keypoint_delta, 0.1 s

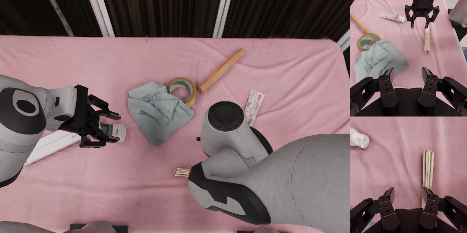R 123 803 179, 7 100 -2, -6 -2 -100, 54. L -160 682 228, 67 75 2, 2 0 -100, 54. Camera 871, 1 93 36, 100 -1 0

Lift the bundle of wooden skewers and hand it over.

R485494468540494497536495497 L494500501501499495501499504
